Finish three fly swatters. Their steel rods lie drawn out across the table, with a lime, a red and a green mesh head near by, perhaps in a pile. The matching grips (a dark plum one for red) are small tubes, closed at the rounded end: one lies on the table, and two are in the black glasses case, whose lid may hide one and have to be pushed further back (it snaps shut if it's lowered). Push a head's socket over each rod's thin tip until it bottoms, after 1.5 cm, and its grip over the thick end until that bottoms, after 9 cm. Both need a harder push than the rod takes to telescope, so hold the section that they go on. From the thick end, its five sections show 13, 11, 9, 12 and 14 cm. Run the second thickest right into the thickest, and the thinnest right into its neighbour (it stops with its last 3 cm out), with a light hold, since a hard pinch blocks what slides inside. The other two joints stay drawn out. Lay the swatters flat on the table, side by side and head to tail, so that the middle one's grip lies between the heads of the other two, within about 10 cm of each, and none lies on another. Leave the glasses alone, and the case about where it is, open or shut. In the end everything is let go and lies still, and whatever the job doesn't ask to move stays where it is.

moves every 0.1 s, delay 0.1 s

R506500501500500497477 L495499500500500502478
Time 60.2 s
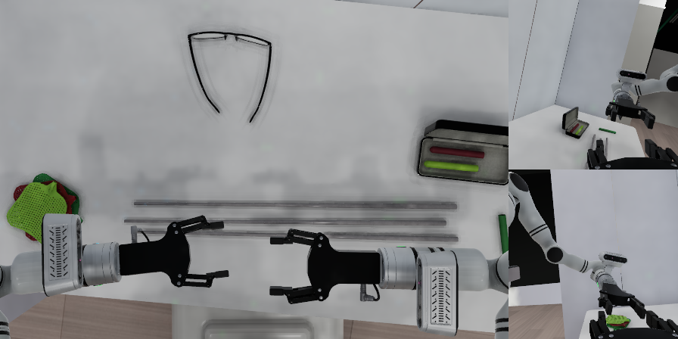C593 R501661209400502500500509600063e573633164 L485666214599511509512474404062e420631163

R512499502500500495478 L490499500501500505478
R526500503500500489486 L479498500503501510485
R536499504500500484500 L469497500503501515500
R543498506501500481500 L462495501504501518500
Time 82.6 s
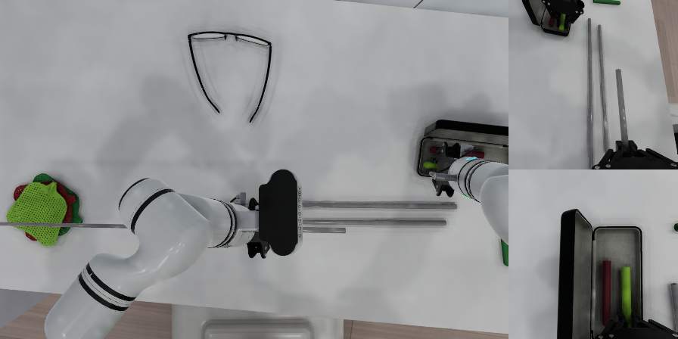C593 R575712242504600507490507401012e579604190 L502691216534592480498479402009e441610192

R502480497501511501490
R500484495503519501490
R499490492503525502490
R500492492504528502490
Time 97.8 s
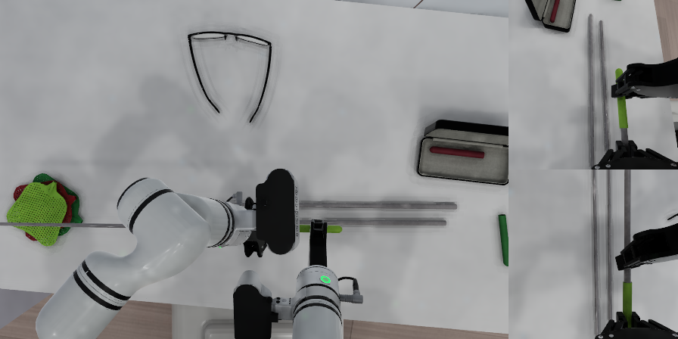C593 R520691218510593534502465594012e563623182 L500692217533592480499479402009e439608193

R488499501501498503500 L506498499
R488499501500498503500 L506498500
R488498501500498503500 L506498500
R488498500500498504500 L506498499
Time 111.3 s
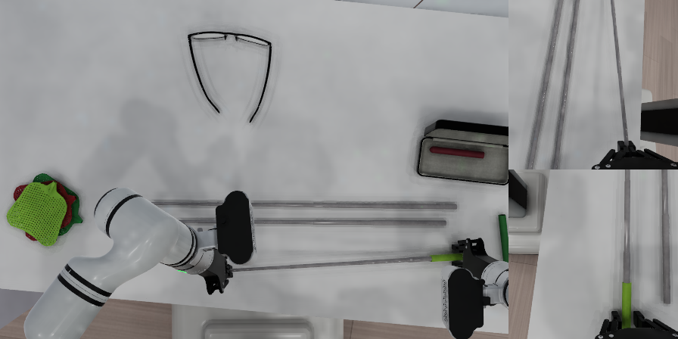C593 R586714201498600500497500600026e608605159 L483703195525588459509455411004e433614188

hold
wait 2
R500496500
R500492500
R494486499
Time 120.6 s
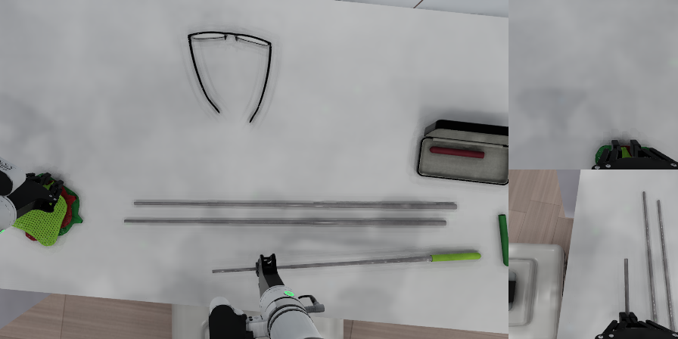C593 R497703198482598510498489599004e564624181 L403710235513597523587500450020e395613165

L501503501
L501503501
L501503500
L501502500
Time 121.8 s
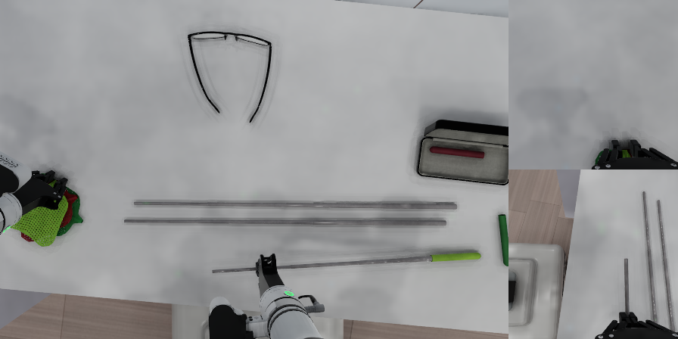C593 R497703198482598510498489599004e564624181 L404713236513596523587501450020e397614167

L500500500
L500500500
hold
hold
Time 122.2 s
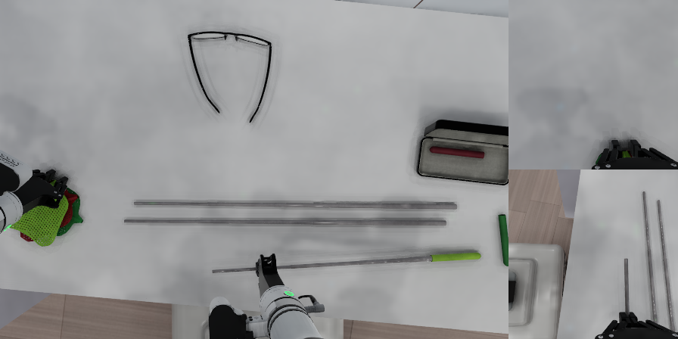C593 R497703198482598510498489599004e564624181 L404713236513596523586501450020e398614167

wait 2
L500500498500500500496
L501499497
L500499498
hold
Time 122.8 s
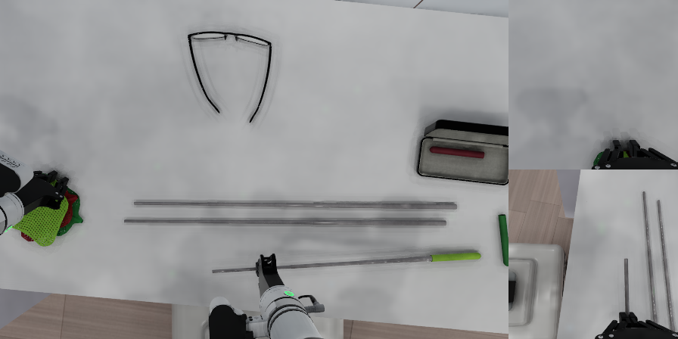C593 R497703198482598510498489599004e564624181 L405713236513596523587500450017e397614167

L498500500
hold
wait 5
L499500500499501500484
L499500499499501500484
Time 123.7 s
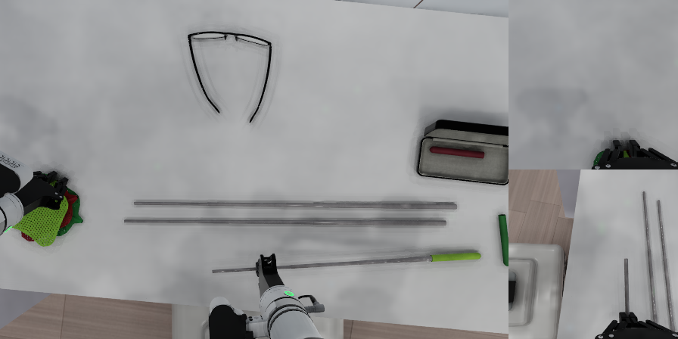C593 R497703198482598510498489599004e564624181 L404713235513597523586500449013e397614167

L501499500499500499491
L501499500499500499492
L501499501500500500492
L501500501500500500492
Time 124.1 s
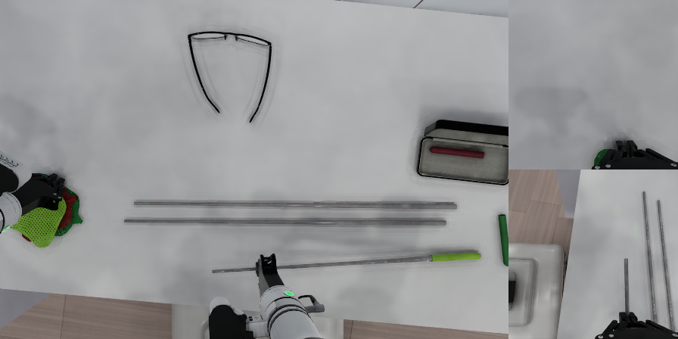C593 R497703198482598510498489599004e564624181 L404713235513597522586500449009e398614168

hold
hold
hold
hold
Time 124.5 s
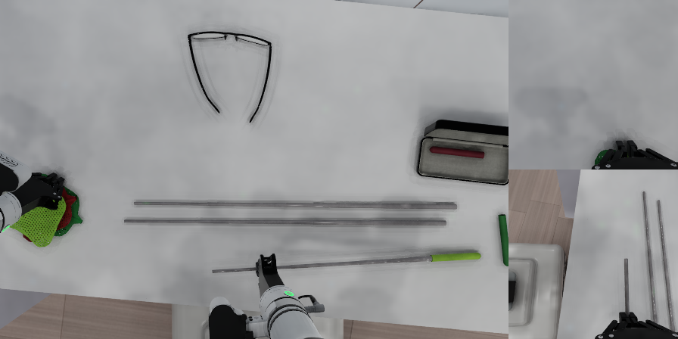C593 R497703198482598510498489599004e564624181 L404713235513597522586500449009e398613168

hold
L501496500
L501492500
L498483500
L496477499
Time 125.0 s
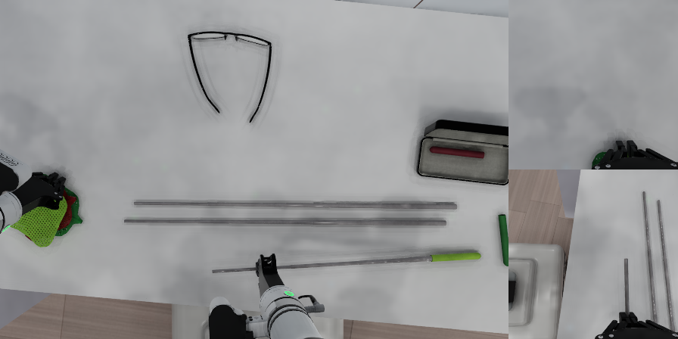C593 R497703198482598510498489599004e564624181 L405711235514597521586499449009e397613167

Re502494506 L503477495499504501492
Re502493507 L511479490497507501492
R500499502 L526486479493512501492
L537491473490517501492
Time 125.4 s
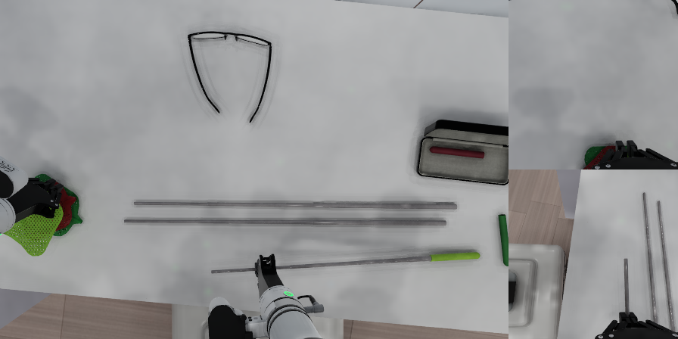C593 R497703198481598510498489599004e564623182 L409702232515597517582498443009e394609167

L545494469489521499492
L547495468489522498492
L548496467489521497492
Re502493506 L549496468489521496492
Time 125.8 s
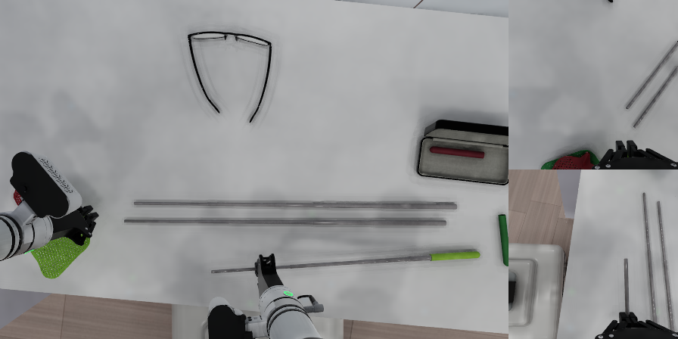C593 R497703198482598510498489599004e564622183 L427700220518598497563486423009e397608173

Re502493506 L549496467489521495492
L549496467489521494492
L548496466489521493492
L549495466489520492492
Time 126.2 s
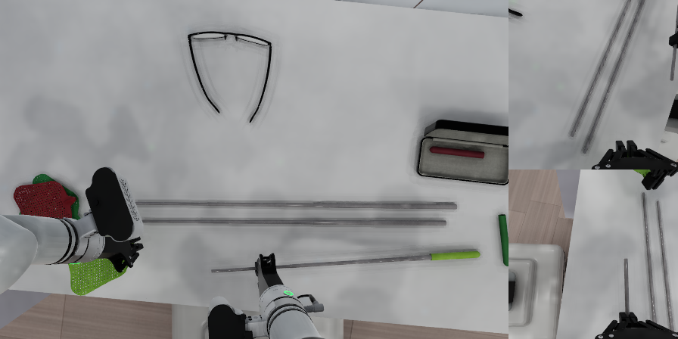C593 R497703198482598510498489599004e564621184 L447698207522594476535469412009e407610180

L547496471491517493492
L545498476492514494492e536509509
L536500485495508496492e529508506
L528502492498503498492
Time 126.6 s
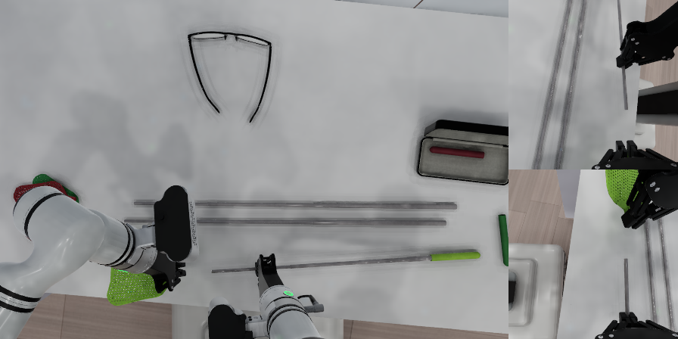C593 R497703198482598510498489599004e564620184 L465697197524588460511456411009e419612186

Re501494505 L516502498
Re502494505 L509502500
L503502500
hold
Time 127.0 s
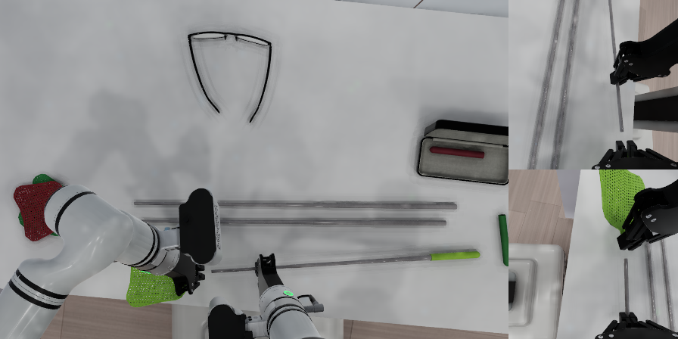C593 R497703198482598510498489599004e564619185 L471697196524588458509455411009e424613187

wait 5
L502500500500500499492
L504500501500499497492
L507501501500498495492
L507501501500497494492
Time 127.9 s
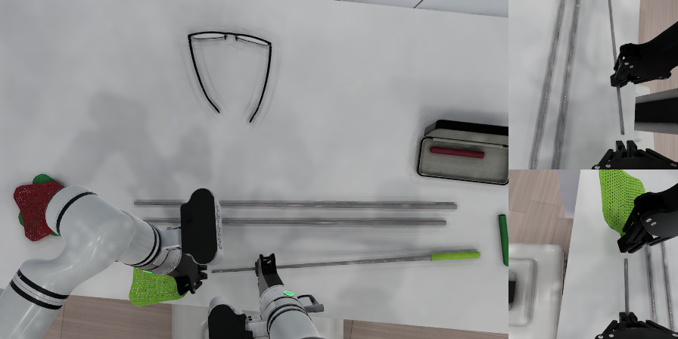C593 R497703198482598510498489599004e564619185 L473698197527587459509455411009e424614187

L506500500500497495492
L506500500500498497492
L506500501
L504500501500499498492
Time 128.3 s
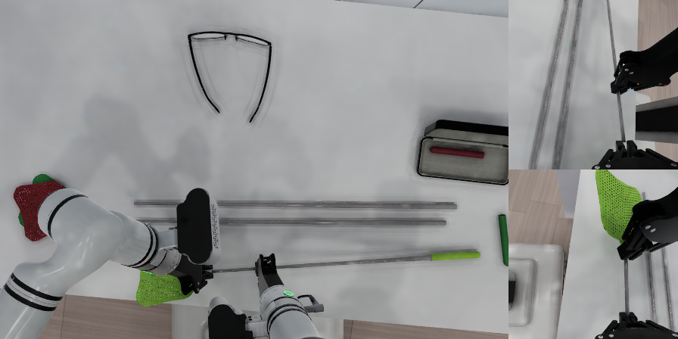C593 R497703198482598510498489599004e564619185 L475698197532586460509455411009e422615185

L504500501
L503500500
Re501495504 L503500500
Re501495504
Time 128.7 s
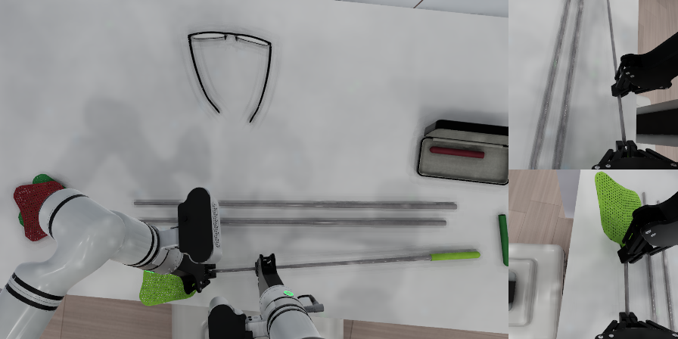C593 R497703198482598510498489599004e564619185 L476698197534585460509455411009e423615185

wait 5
L501499500
L502499500
L503499500
L504500500
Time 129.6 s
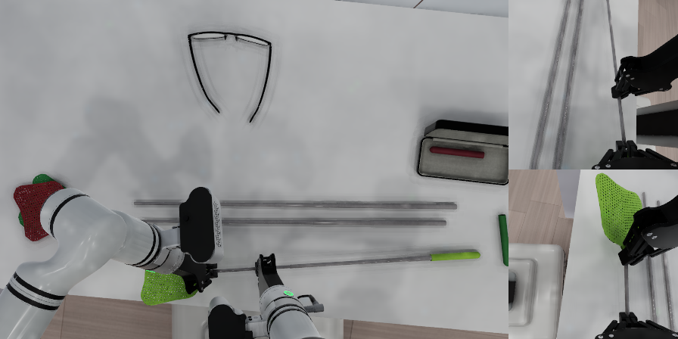C593 R497703198482598510498489599004e564618186 L477698197534585460509455411009e423615185

L504500500
L503500500
L503501500
L504501500
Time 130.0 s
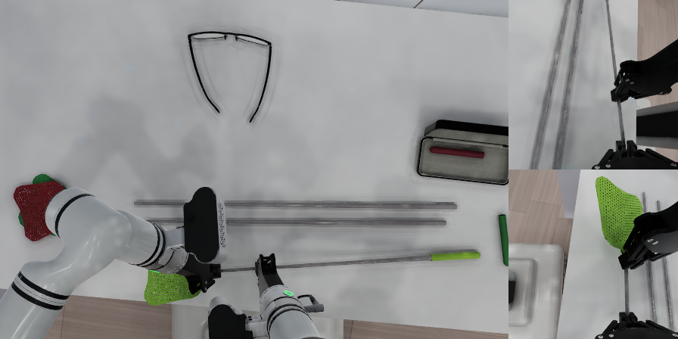C593 R497703198482598510498489599004e564618186 L478698197534585460509455411009e424615186

L505501500
L506500500
L505500500
L503500500
